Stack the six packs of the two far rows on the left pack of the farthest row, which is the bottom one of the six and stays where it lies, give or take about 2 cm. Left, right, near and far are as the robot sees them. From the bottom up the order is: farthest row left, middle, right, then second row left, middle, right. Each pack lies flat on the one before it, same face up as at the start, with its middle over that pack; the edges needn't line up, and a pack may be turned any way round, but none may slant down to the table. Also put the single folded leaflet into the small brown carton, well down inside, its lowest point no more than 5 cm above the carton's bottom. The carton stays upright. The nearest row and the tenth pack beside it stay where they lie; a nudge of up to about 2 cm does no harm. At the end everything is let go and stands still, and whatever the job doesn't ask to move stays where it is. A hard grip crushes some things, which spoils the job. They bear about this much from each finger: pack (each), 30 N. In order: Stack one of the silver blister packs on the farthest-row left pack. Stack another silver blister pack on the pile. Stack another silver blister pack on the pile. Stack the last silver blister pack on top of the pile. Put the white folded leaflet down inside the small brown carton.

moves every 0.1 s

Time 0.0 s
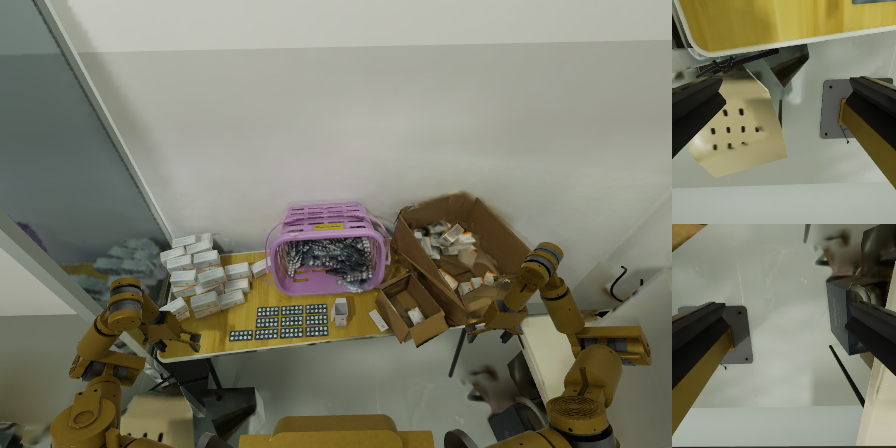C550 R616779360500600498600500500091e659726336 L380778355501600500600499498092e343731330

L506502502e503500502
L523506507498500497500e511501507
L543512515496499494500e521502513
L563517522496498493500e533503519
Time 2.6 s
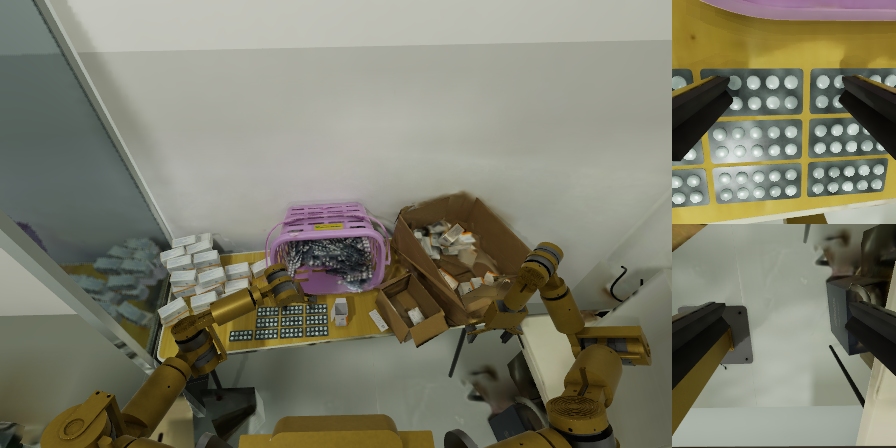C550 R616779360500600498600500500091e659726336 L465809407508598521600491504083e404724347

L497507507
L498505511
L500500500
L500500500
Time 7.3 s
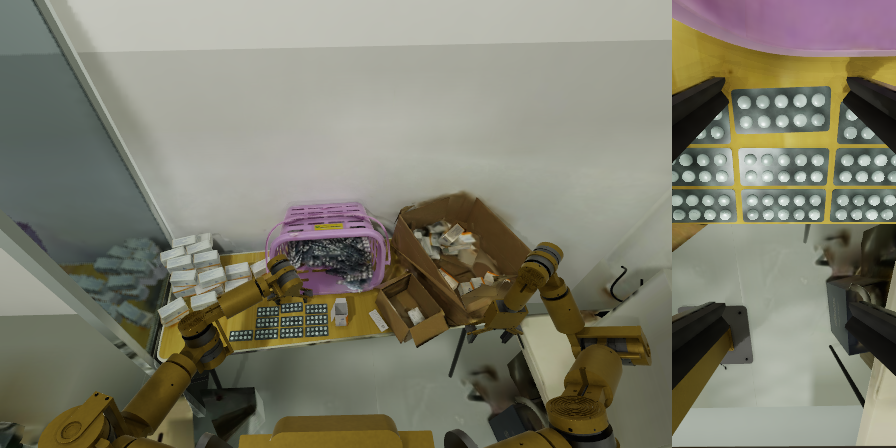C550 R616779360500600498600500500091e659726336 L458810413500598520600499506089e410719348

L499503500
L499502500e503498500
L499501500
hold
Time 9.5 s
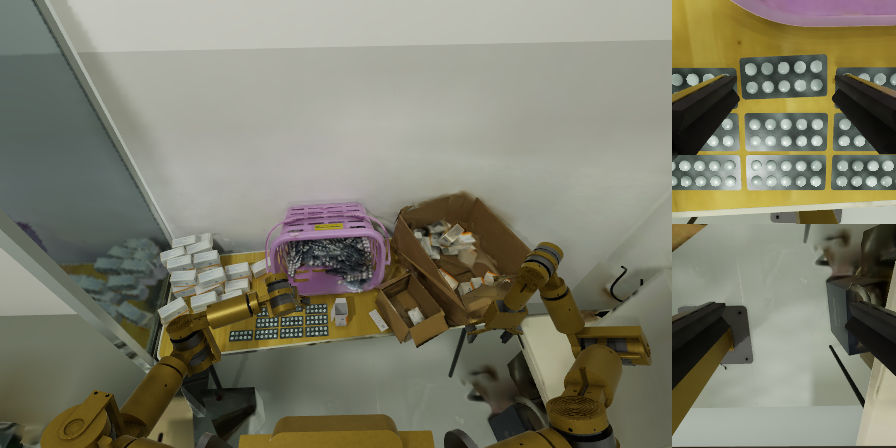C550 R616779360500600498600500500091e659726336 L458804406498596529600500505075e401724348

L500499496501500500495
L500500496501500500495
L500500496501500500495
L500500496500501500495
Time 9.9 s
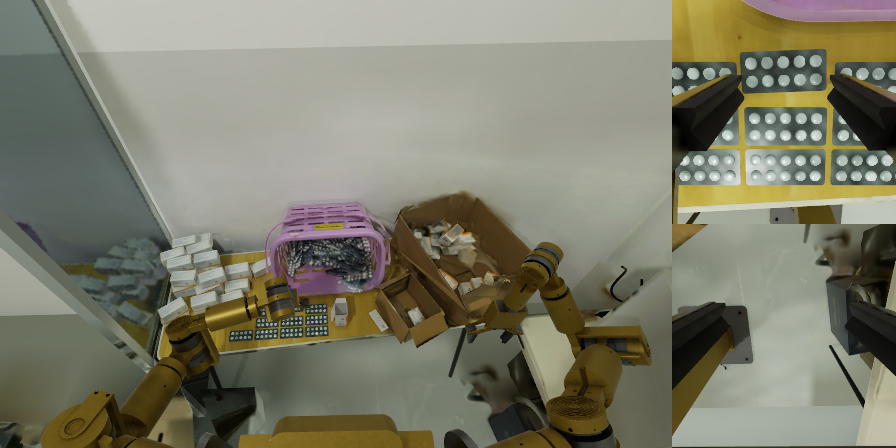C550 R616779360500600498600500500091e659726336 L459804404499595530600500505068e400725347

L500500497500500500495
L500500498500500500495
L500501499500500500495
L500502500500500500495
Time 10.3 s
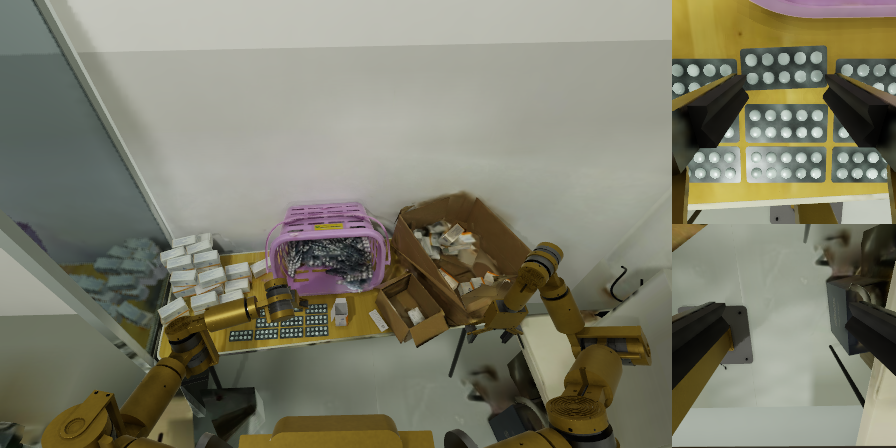C550 R616779360500600498600500500091e659726336 L458804403498595530600500505062e400726347

L500502500500500500495
L500502500500500501495
L500503500500500501495
L499503500500500500495
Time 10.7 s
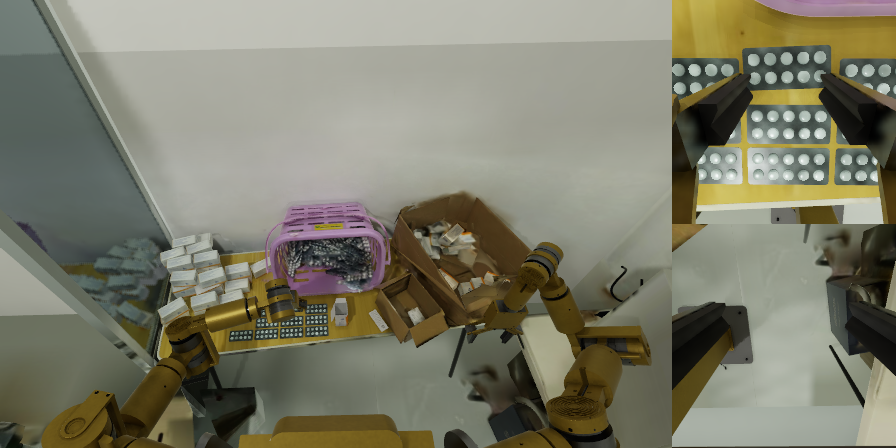C550 R616779360500600498600500500091e659726336 L458805403498595530600501506055e400726347

L500502500500501500495
L500503500500500500495
L500503500
L500502499
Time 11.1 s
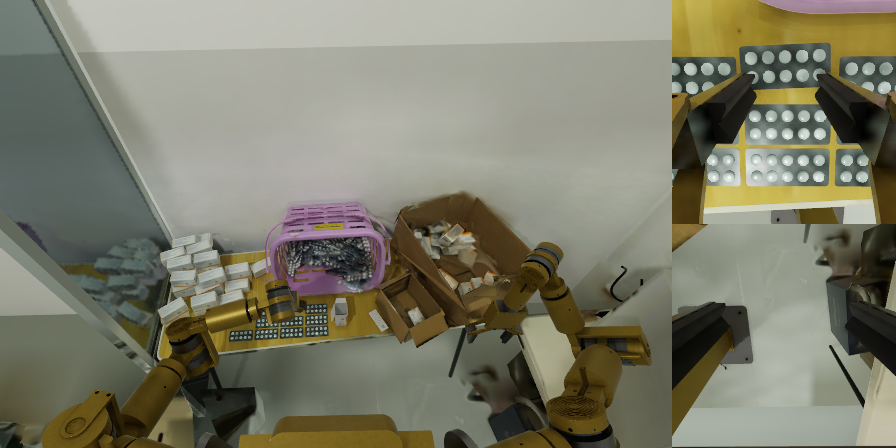C550 R616779360500600498600500500091e659726336 L458806403498595530600501505050e400726347

hold
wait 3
L501504499
L501508498501501499500
L500505499
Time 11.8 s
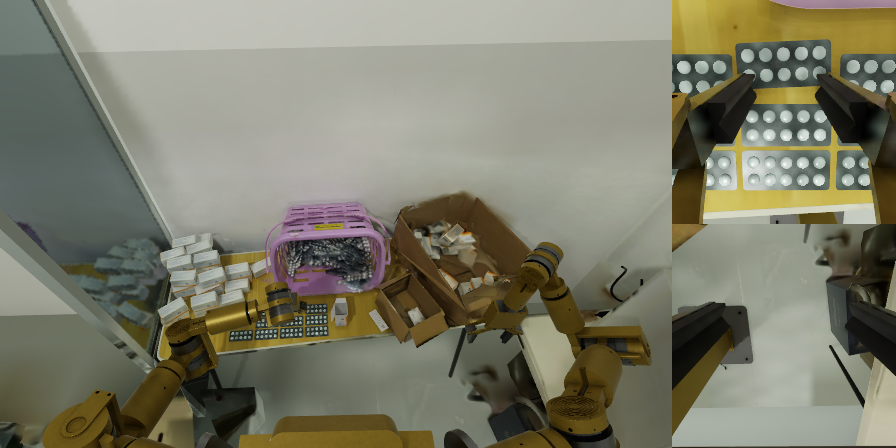C550 R616779360500600498600500500091e659726336 L458808403498595531600500505050e400727346

L498501502
L501499506
L504499507
L502499509
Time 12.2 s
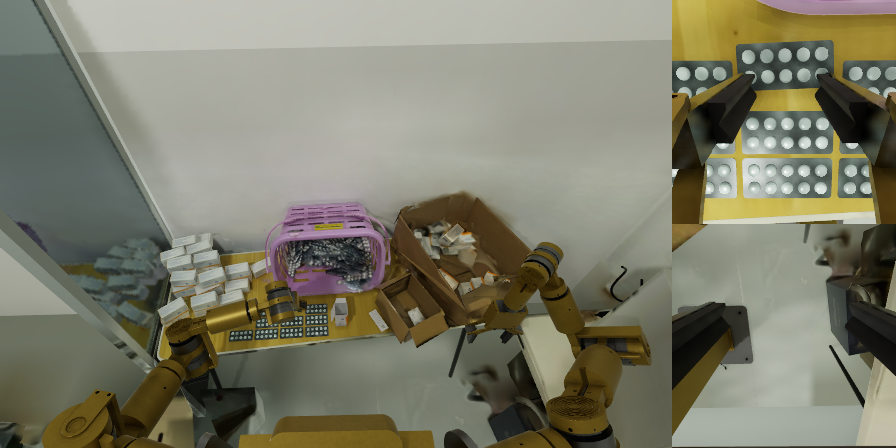C550 R616779360500600498600500500091e659726336 L458808405499595531600500505050e400727347

L501499510
L498495507500500500507
L497490502500500500507
L499494505500500500539
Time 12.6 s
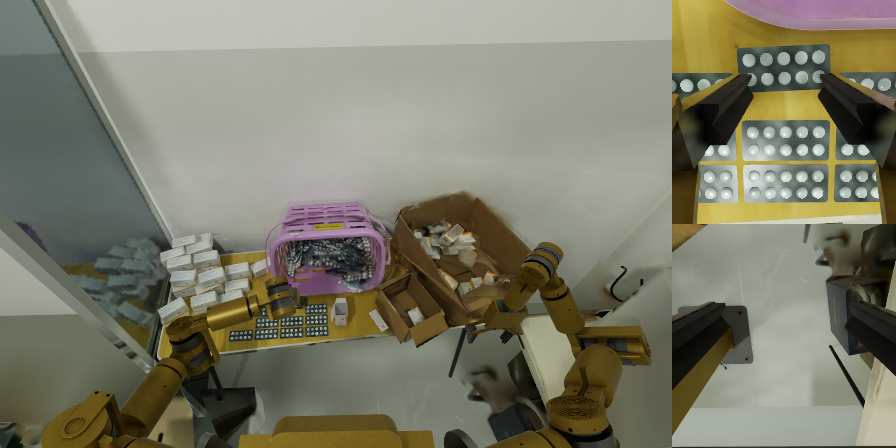C550 R616779360500600498600500500091e659726336 L458806407499595531600500505061e401725347

L500499509500500500535
L501501509500500500524
L501501509500500500506
L501501508
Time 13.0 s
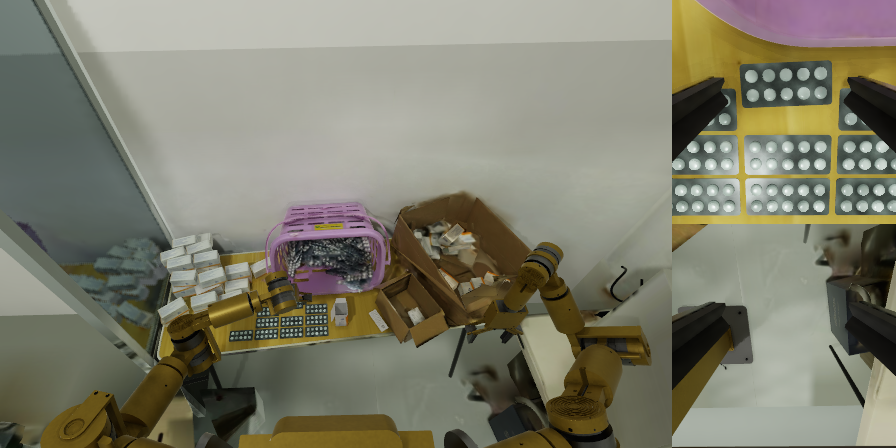C550 R616779360500600498600500500091e659726336 L458807411499595530600500505090e402724348

L500501507
L501501506
L501501505
L501501505
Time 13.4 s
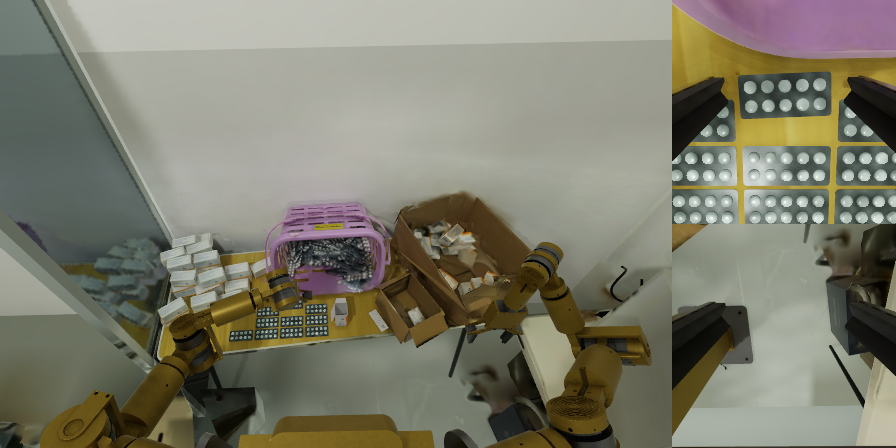C550 R616779360500600498600500500091e659726336 L458807413498595530600500505090e403723348

L500501504
L500500504
L500500503
L500501502
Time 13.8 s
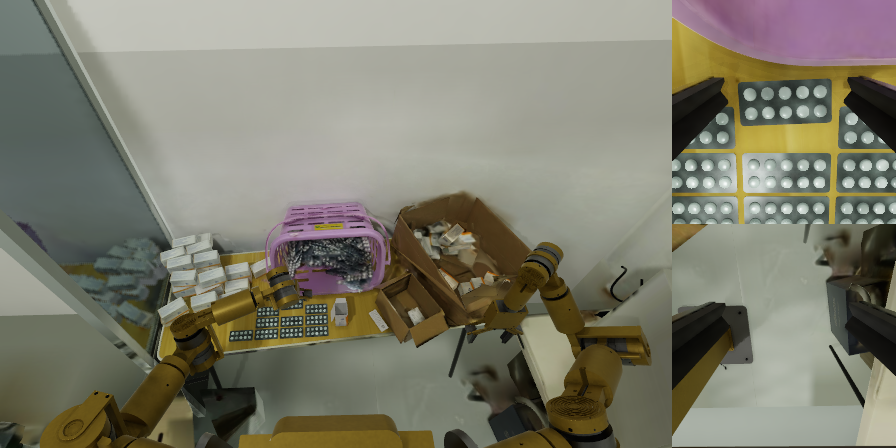C550 R616779360500600498600500500091e659726336 L458808415498595530600500505090e404723348

L500502500
L499502500
L499503500
L499503500
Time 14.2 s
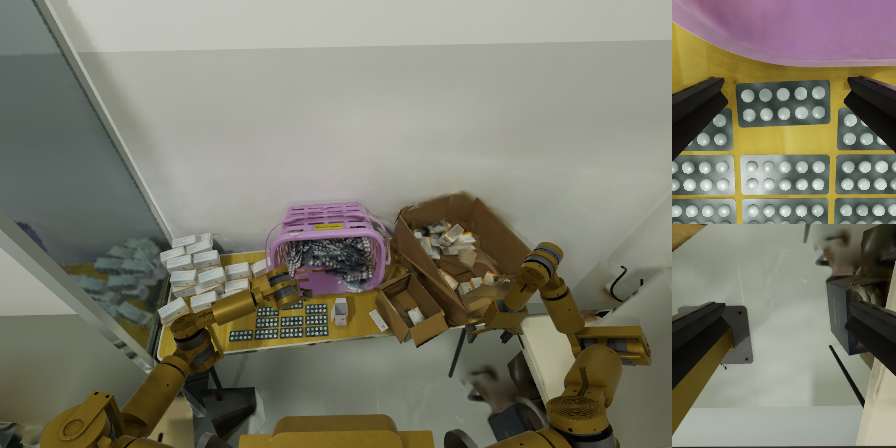C550 R616779360500600498600500500091e659726336 L458808415499595531600500505090e404723348

L499502500
L499502500
L499502500
L499502500
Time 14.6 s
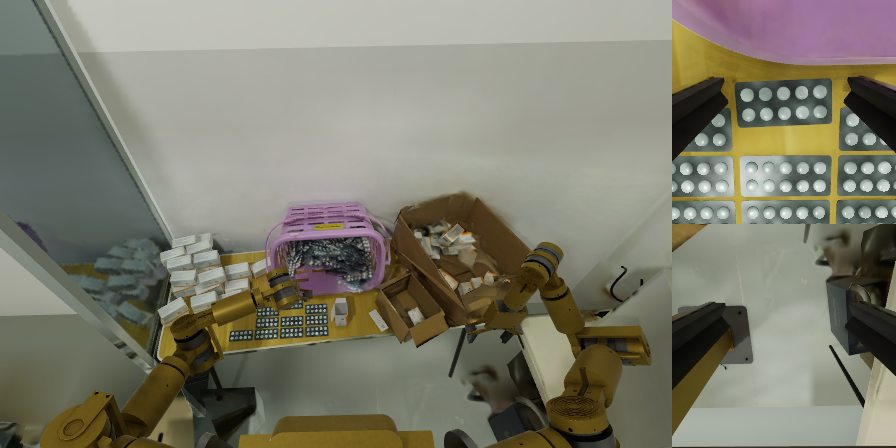C550 R616779360500600498600500500091e659726336 L458809415499595531600500505090e404723348

L499503500
L499503500
L499502500
L499502500
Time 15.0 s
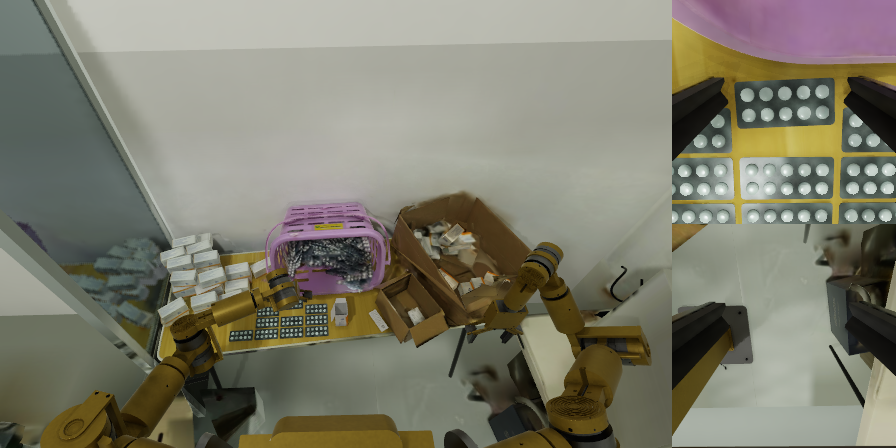C550 R616779360500600498600500500091e659726336 L458810415499595531600500505090e404724347

hold
hold
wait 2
L501502500
L503505499
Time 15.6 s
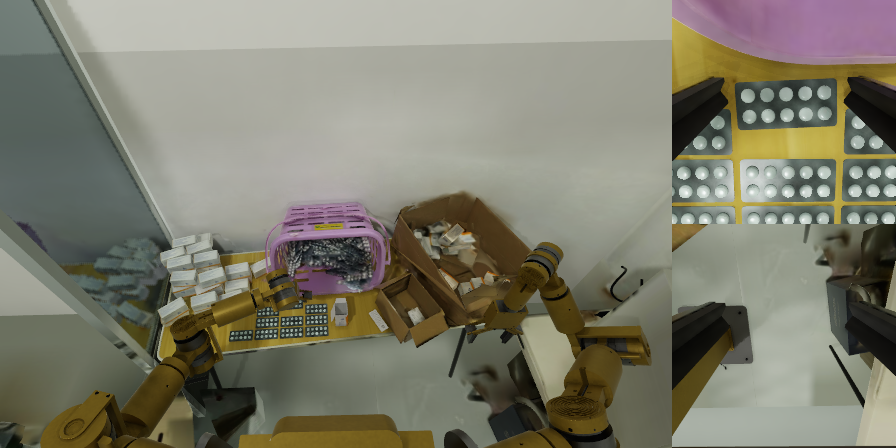C550 R616779360500600498600500500091e659726336 L458811415499595531600500505090e404724347

L503504499500500501495
L502502499500500501495
L501500499500500500492
L500500500500500500492
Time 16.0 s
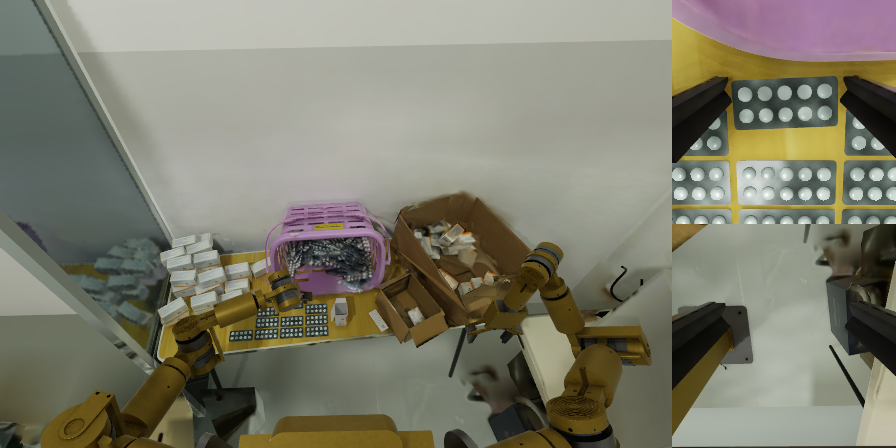C550 R616779360500600498600500500091e659726336 L458811415498595531600501505084e405724347

L500500501500500500492
L500500500500500500492
L500500500500499500495
L500500500500499500495
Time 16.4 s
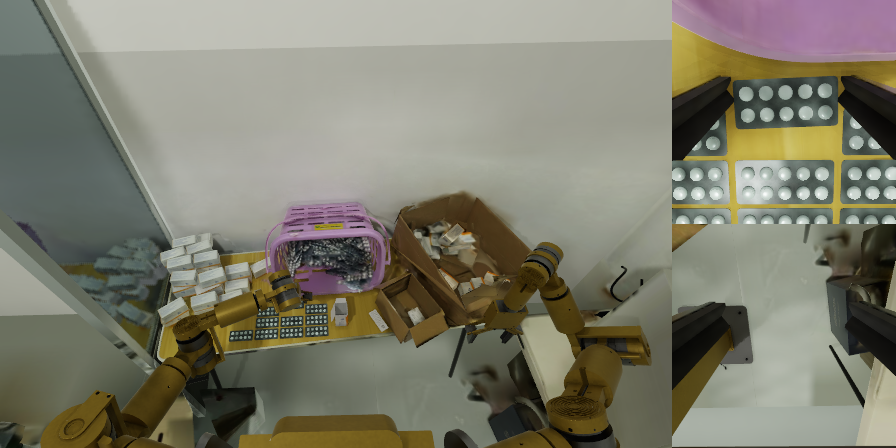C550 R616779360500600498600500500091e659726336 L458811415498595531600501505083e405724347

L500494500500500500506
L500488500
L499486501
L500485502
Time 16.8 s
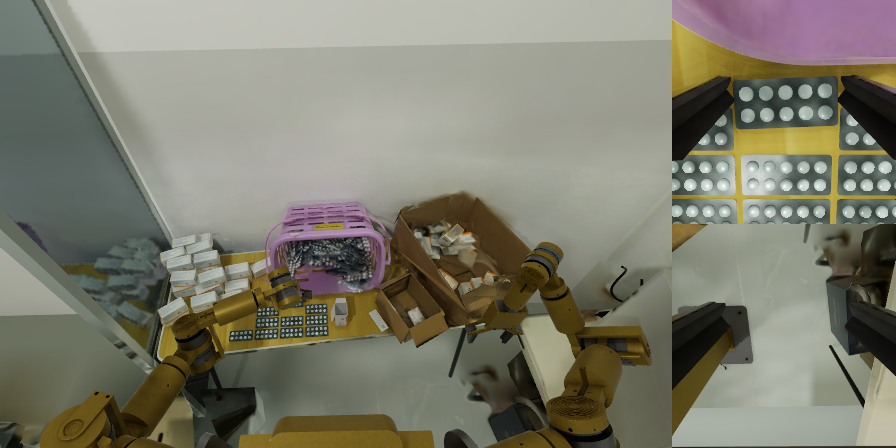C550 R616779360500600498600500500091e659726336 L458808415498595531600501505083e405723348

L500490501
L501489501
L500487500
L501484501
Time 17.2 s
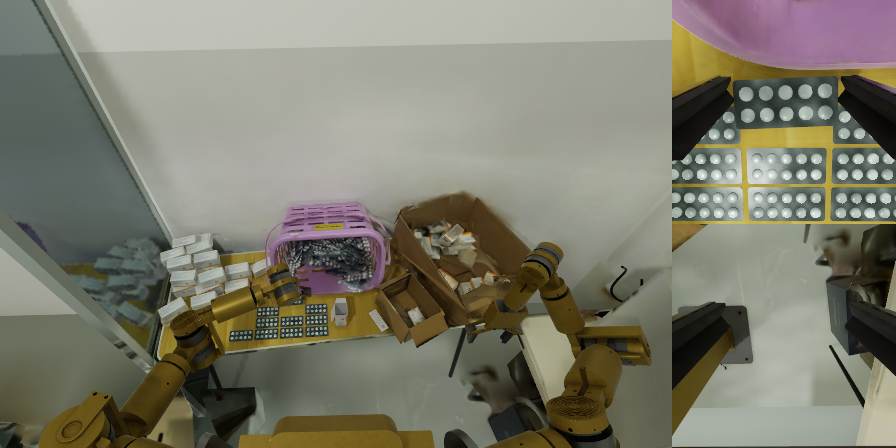C550 R616779360500600498600500500091e659726336 L458803415498595531600501505083e404721349

L501487501
L501493501
hold
hold
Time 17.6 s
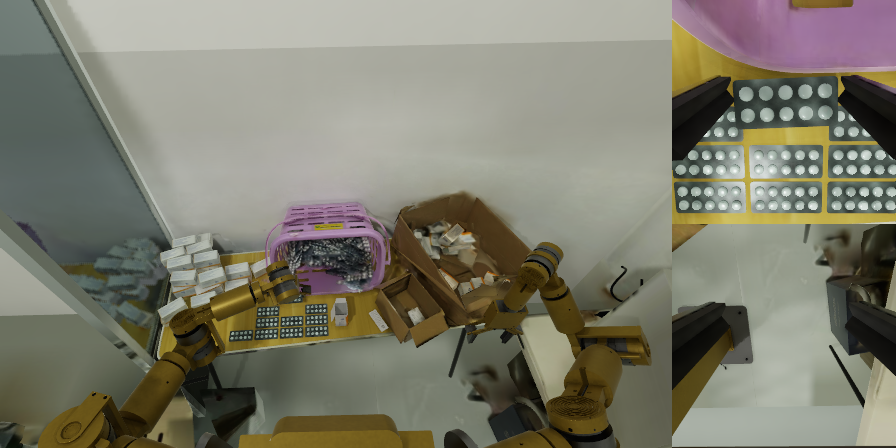C550 R616779360500600498600500500091e659726336 L458801415498595531600501505083e403719349

hold
L496501501e493501501
L484504501501501499500e477502503
L469509499e457503505
L455514494501501500500e445503503
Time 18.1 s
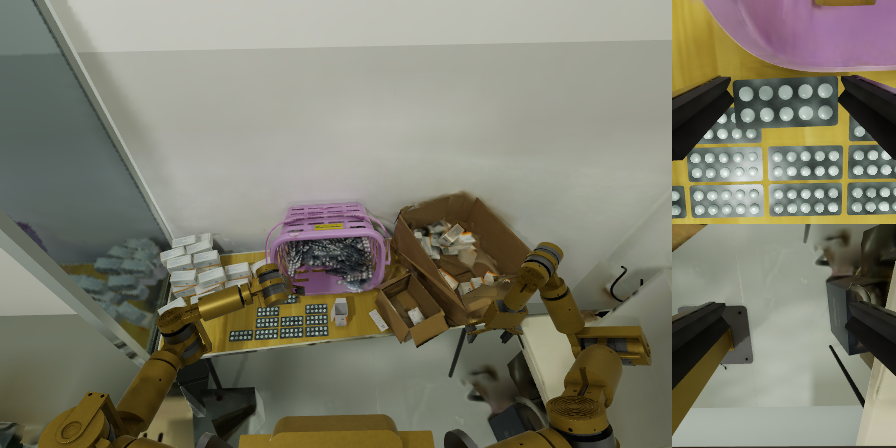C550 R616779360500600498600500500091e659726336 L451802414500595532600499503083e393719350

L451518485499502501500e442502500
L454519480e449501497
L468513485498501501500e465500496
L485506493e484500498
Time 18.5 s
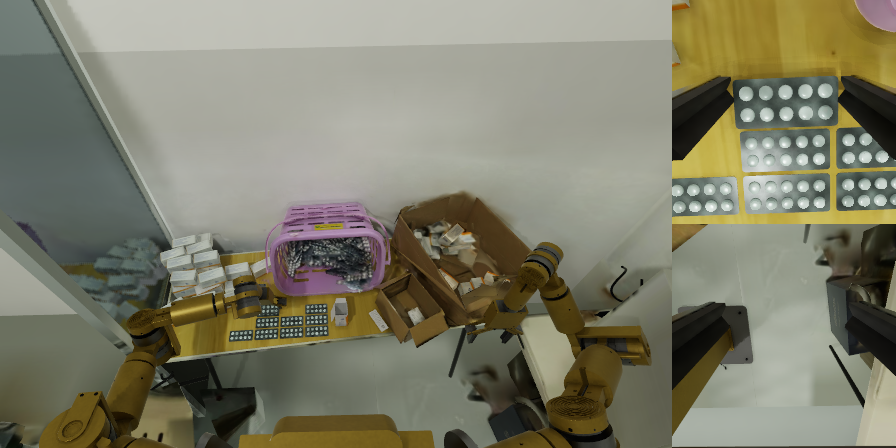C550 R616779360500600498600500500091e659726336 L436808408499595530600500502083e377720350

L496501499
hold
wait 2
L500503501
L500505501
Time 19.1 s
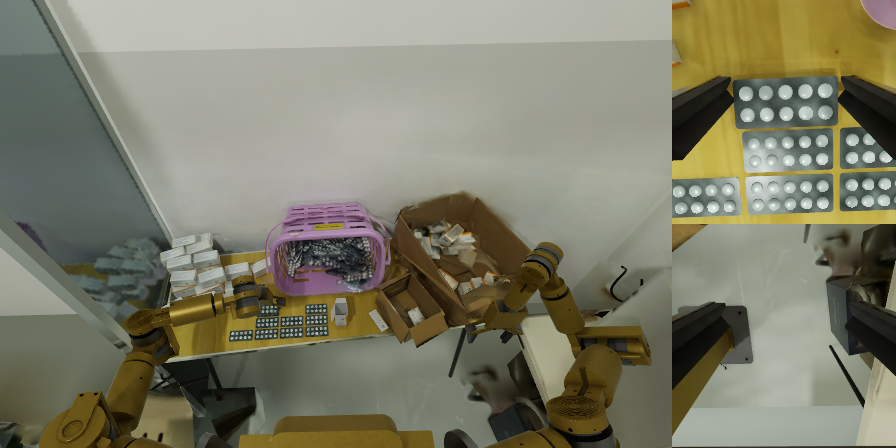C550 R616779360500600498600500500091e659726336 L436808408500595530600500501083e376720349

L499505501501500499500
L499505501
L498504500
L499501500500500500514
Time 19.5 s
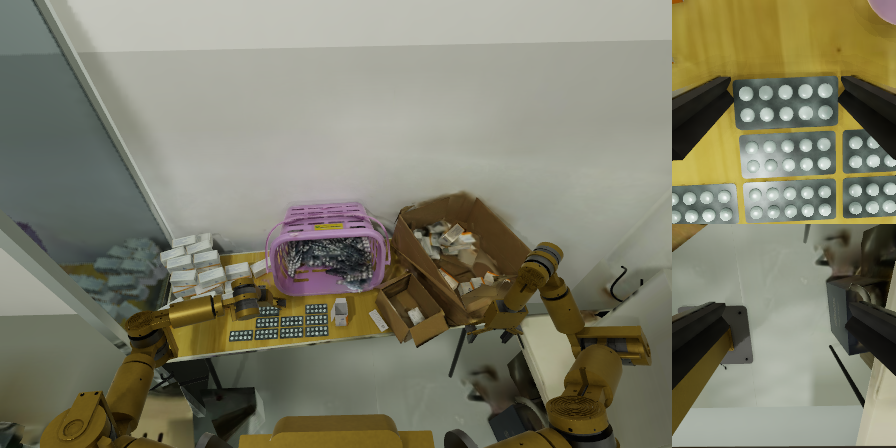C550 R616779360500600498600500500091e659726336 L436810408501595531600499501083e375721349

L500500500500500500508
L500501500500500500507
L500501500
hold
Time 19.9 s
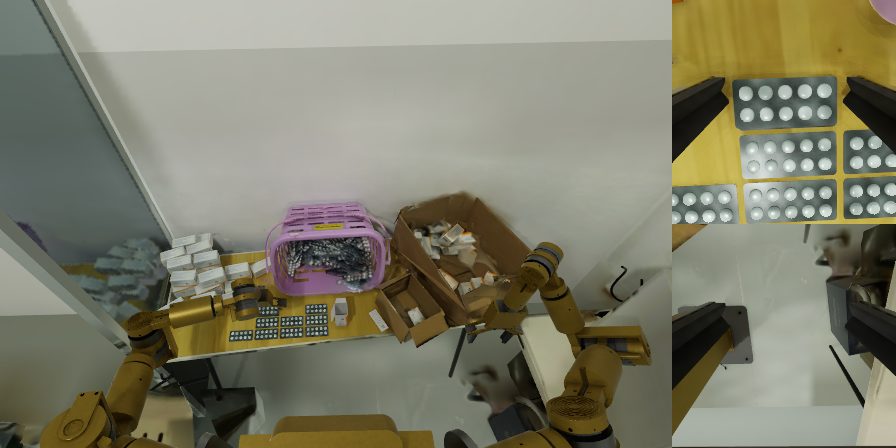C550 R616779360500600498600500500091e659726336 L436810408501595531600499501089e375721349

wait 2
L500494500
L500488500
L501487500
L501492501
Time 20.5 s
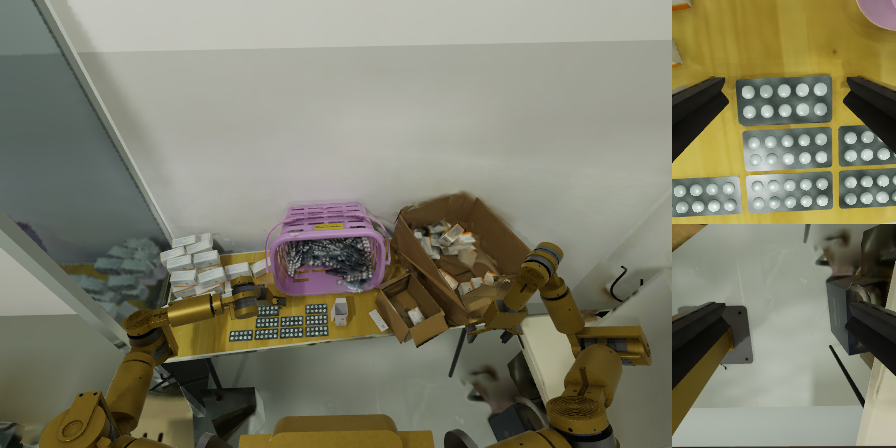C550 R616779360500600498600500500091e659726336 L436807408501595531600499500089e375720349

L500497501
hold
hold
L506500500e507499501
L521502501499499500500e522499504
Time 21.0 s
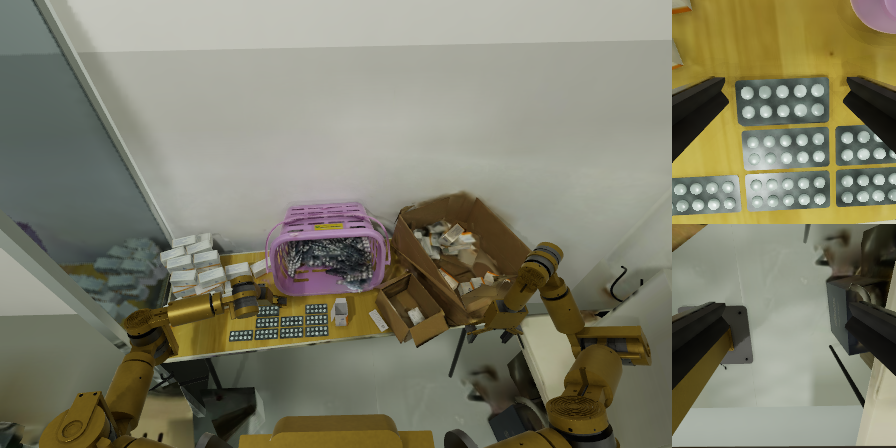C550 R616779360500600498600500500091e659726336 L438807408501595530600499501089e378719350

L539504502e541497505
L554503502499499500500e556495504
L562501499e564493500
L565497496501499500500e566492495
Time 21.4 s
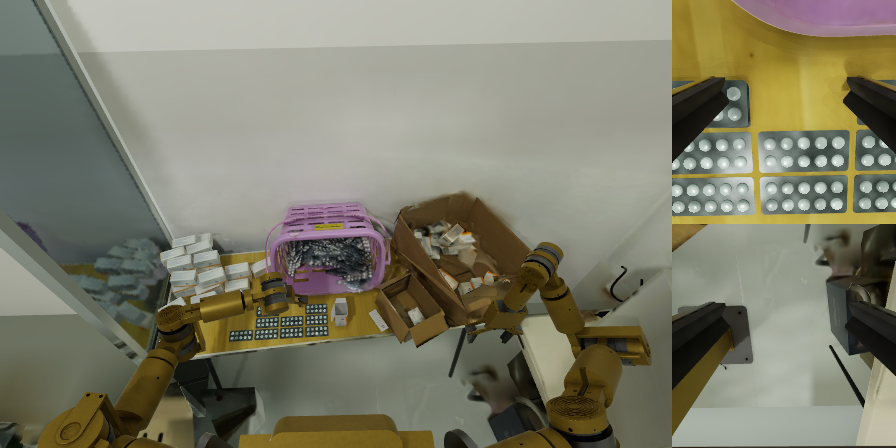C550 R616779360500600498600500500091e659726336 L458808409499596529600500504089e398717351

L560495495e561491491
L549494494501500500500e549491490
L531494495e530494492
L513497498e512498497
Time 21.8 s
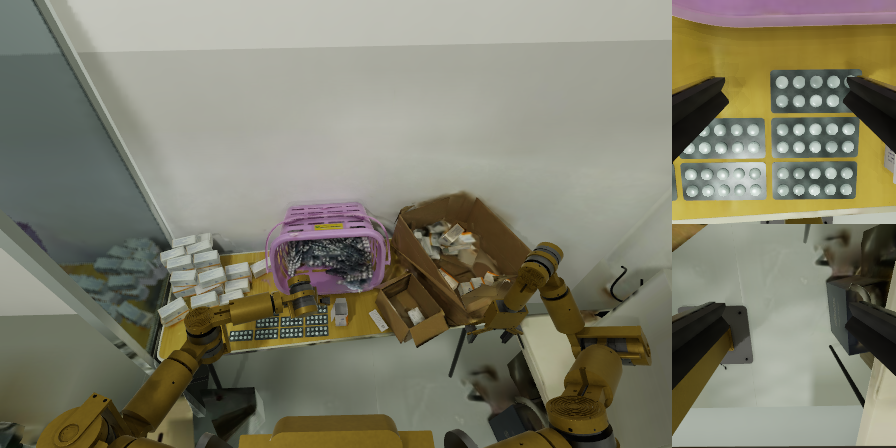C550 R616779360500600498600500500091e659726336 L474807407499595530600500504089e415715348

L504499499
hold
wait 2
L498506501501500500495
L495511501501500500495
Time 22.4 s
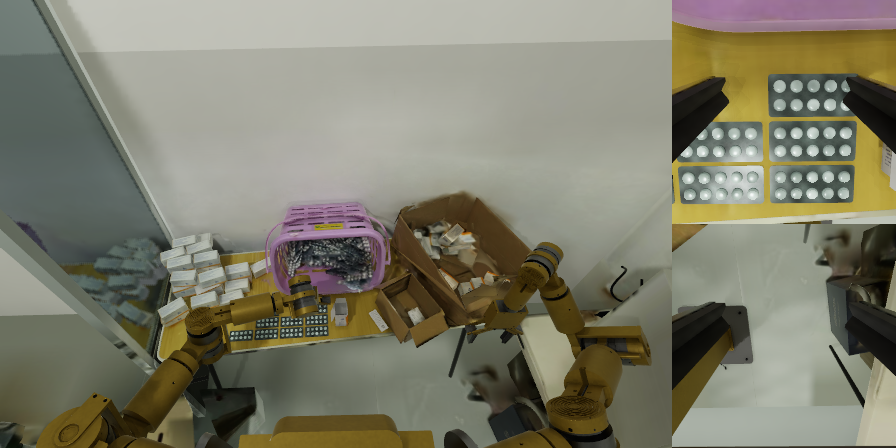C550 R616779360500600498600500500091e659726336 L474807408499595531600499505087e415715348

L494513500500499501495
L492511499
L491509498
L488506498
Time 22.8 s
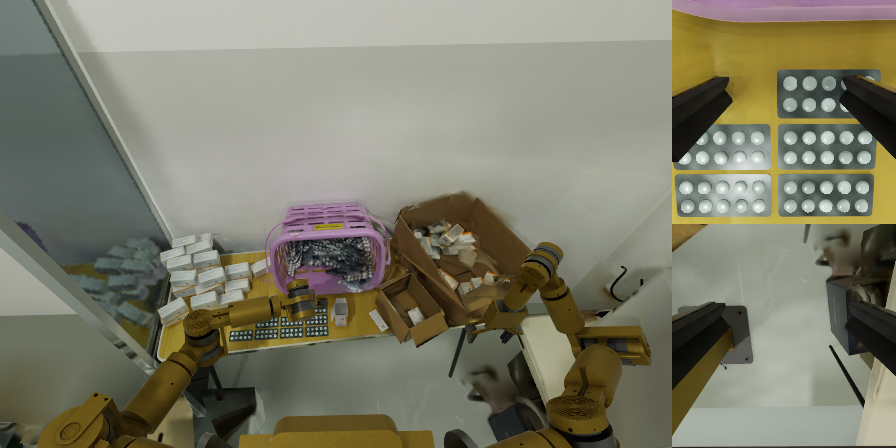C550 R616779360500600498600500500091e659726336 L472811408499595532600499505085e413717348

L485503499
L484501500
L483501500
L483502500
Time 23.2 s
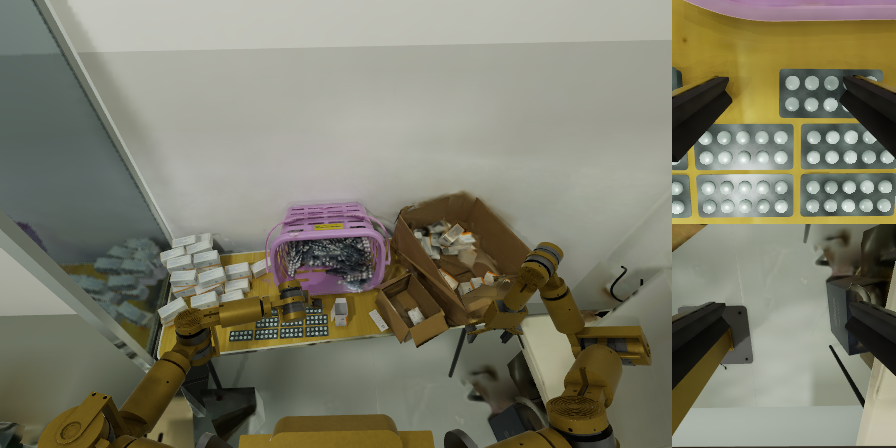C550 R616779360500600498600500500091e659726336 L467811408499595532600499505085e406719349

L483502500
L491496501500500500506
L499490501500500500506
L502491501500500500505
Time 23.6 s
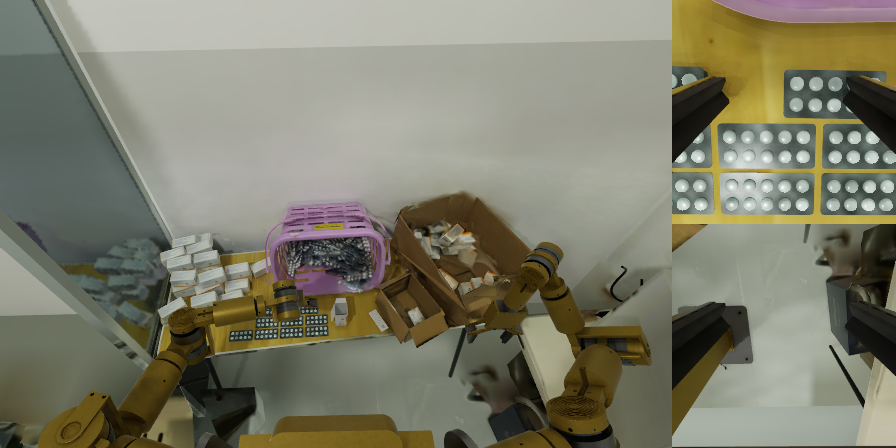C550 R616779360500600498600500500091e659726336 L463810408498595531600500506089e403719350

L506495501
L510498501
L511499501
L510499500
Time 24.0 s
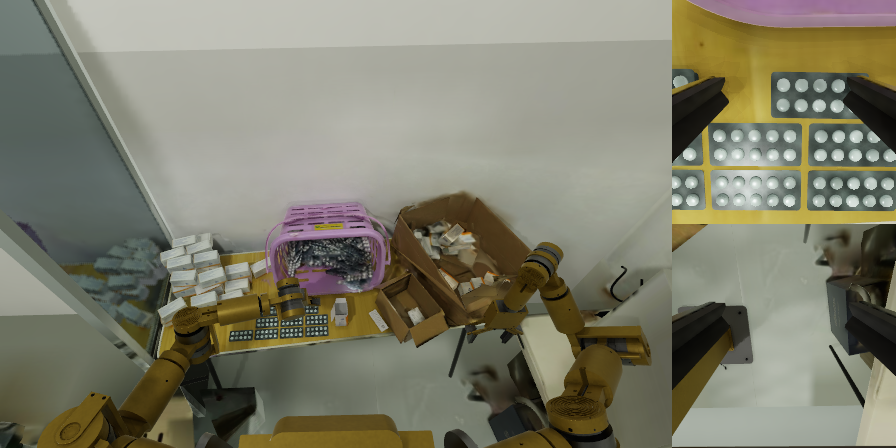C550 R616779360500600498600500500091e659726336 L466809408498595531600500506089e407717349

L509499500
L508499500
L507499500
L506500500
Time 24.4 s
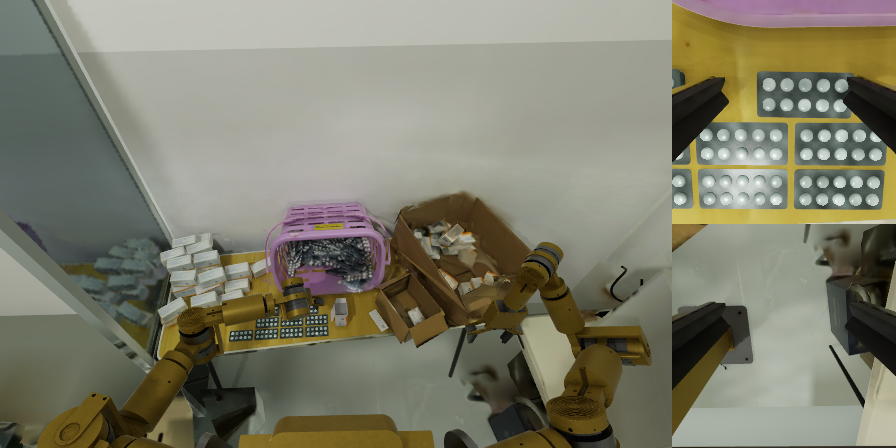C550 R616779360500600498600500500091e659726336 L469809408498595531600500506089e410717349

L506500500
L505499500
L505499500
L504500500
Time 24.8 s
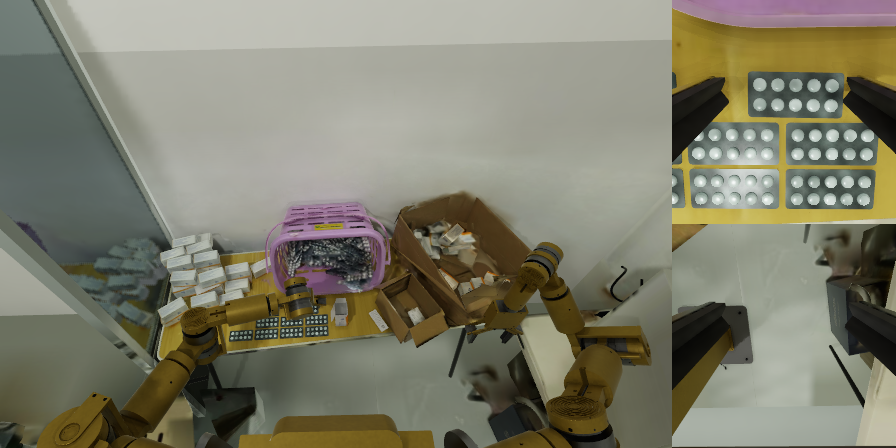C550 R616779360500600498600500500091e659726336 L471808408498595531600500506089e412716348

L504500500
L503500500
L503499500
L501500500
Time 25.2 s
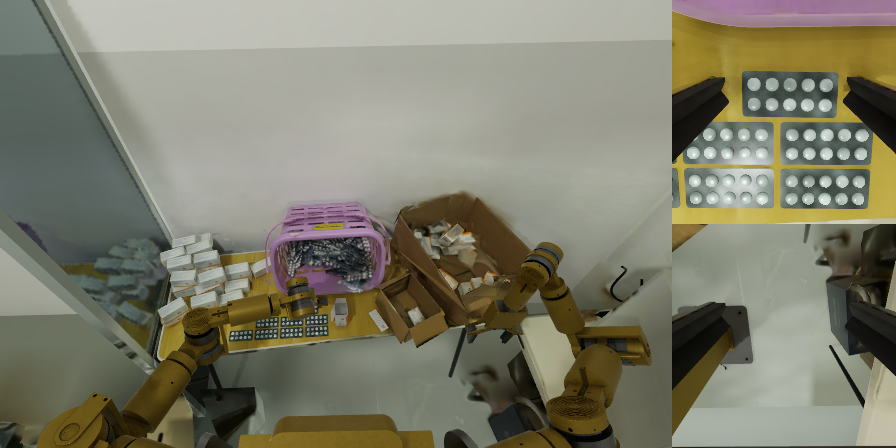C550 R616779360500600498600500500091e659726336 L472808408498595531600500506089e413716348

L500502501
L499503500
L499502500
L499502500
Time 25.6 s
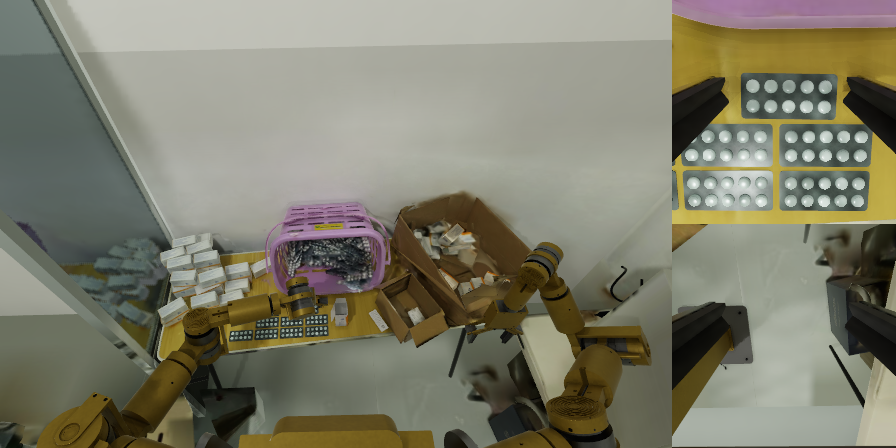C550 R616779360500600498600500500091e659726336 L472809408498595531600500506089e413716348

L499503500
L499503500
L499503500
L499503500
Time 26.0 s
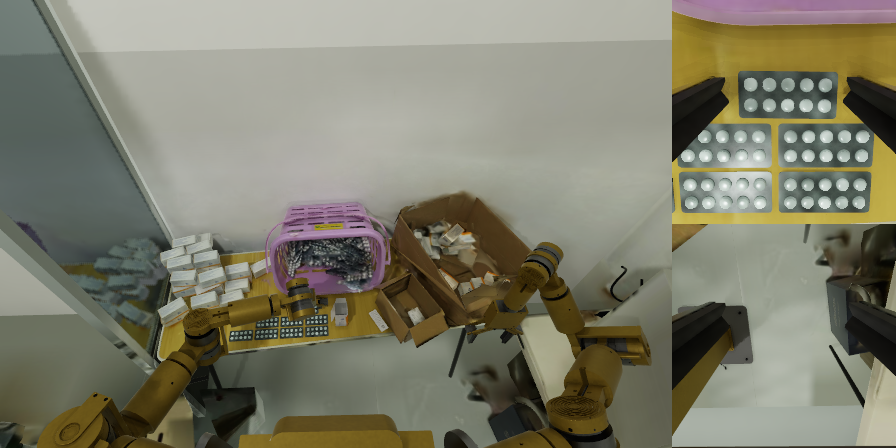C550 R616779360500600498600500500091e659726336 L472810408499595531600500505089e413717348

L499502500
hold
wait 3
L502502498500501500500
L504503497499502500500
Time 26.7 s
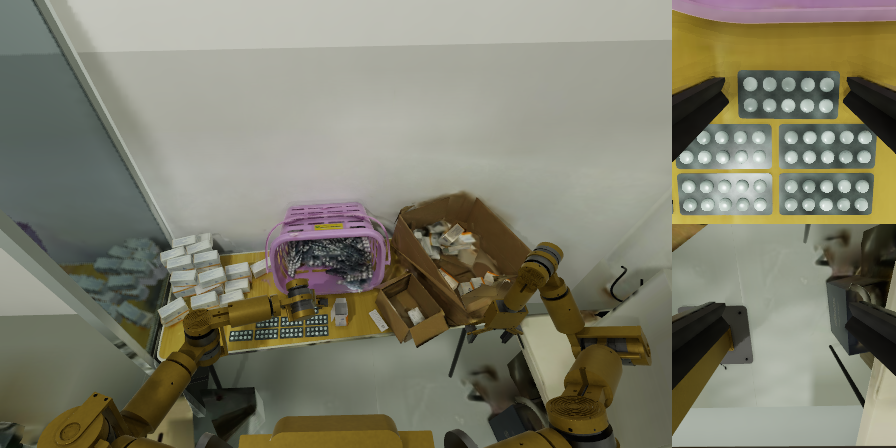C550 R616779360500600498600500500091e659726336 L472810408499595531600500505089e413717348

L503504498
L500505500
L501503500500500500495
L500501500500500501495
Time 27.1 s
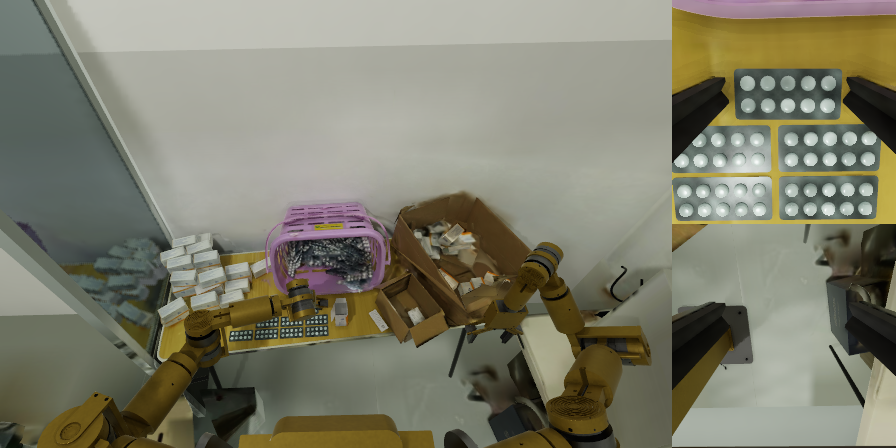C550 R616779360500600498600500500091e659726336 L472812408499595530600500504088e414717347

L500500500500500500495
L501500500500500500492
L500500499500500500495
L500500499500500500492
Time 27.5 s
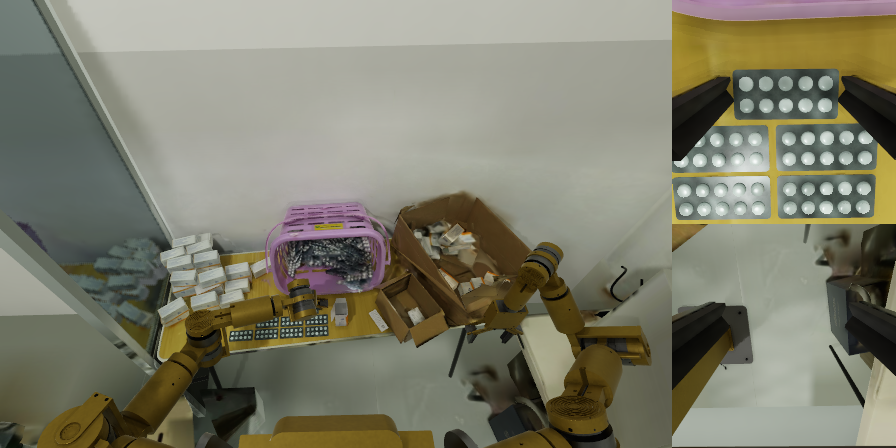C550 R616779360500600498600500500091e659726336 L473811408499595531600500503083e415717347

L500501500500500500492
L500501500500500500495
L500500499500500500495
L499495499500500500506
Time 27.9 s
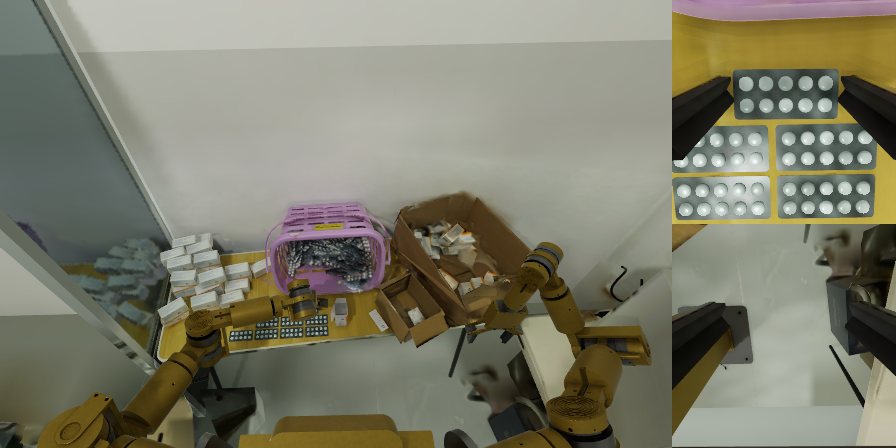C550 R616779360500600498600500500091e659726336 L473811408499595531600500503083e414717347

L499489499
L499485500
L500486501
L500493501
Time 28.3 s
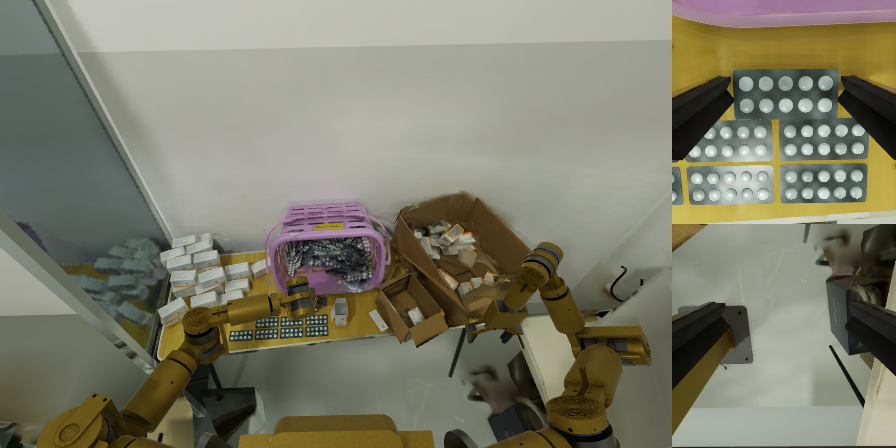C550 R616779360500600498600500500091e659726336 L472807407499595531600500503083e413715348

L501498501
hold
hold
L495499502e494499502
L483498506e481498507
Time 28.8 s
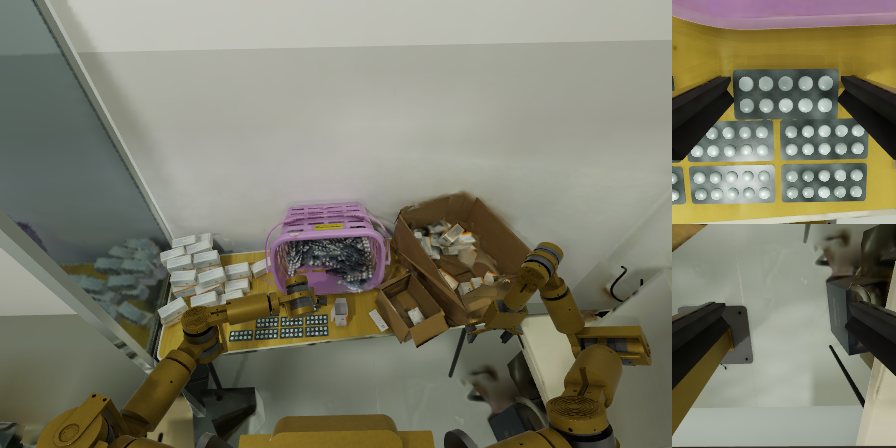C550 R616779360500600498600500500091e659726336 L471807408499595530600500503083e410715349

L466498510501500500500e464496511
L452498510e448494513
L441499507501499500500e440492511
L438500501e438491507
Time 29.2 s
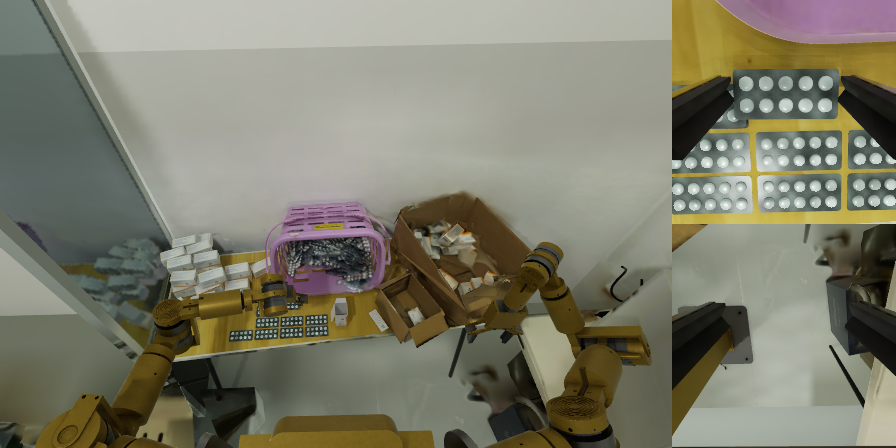C550 R616779360500600498600500500091e659726336 L452806410499595532600500503083e392712353

L441501494499498500500e442491502
L452501491e454492499
L469501493e472495498
L486500497e489498499
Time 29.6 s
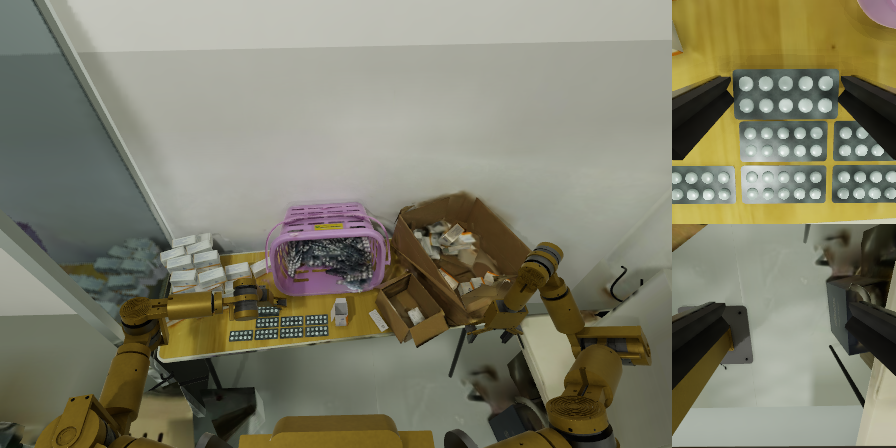C550 R616779360500600498600500500091e659726336 L436807406499595531600500505083e375710352

L496500500
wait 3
L501502500
L500505500499500500500
L500506500
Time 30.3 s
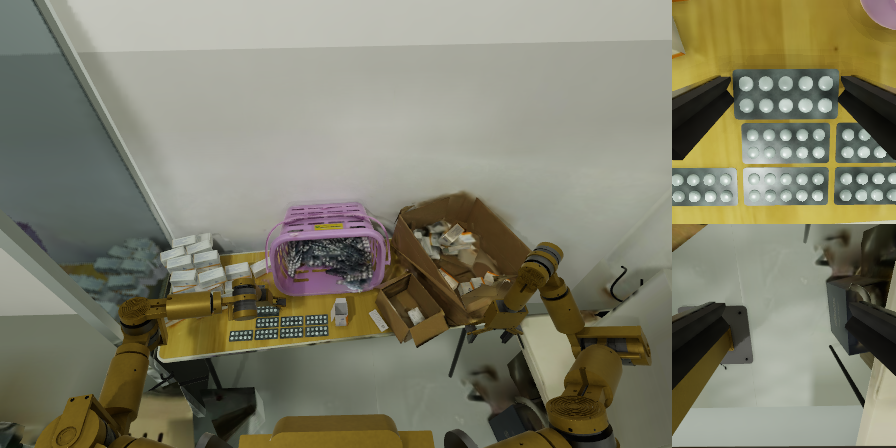C550 R616779360500600498600500500091e659726336 L436807407499595531600499505083e375710352

L500505501
L500505500
L500503500
L500502500500500501514
